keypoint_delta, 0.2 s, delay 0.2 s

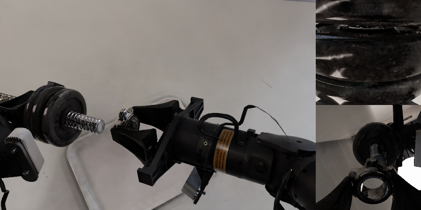R -39 440 209, -88 28 38, -46 -35 -81, 46. L -208 497 275, 42 29 86, 12 92 -37, 23. Camera 647, 0 88 48, 100 0 0

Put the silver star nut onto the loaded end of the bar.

R499490508485480488501494501 L502490501506457512509499493
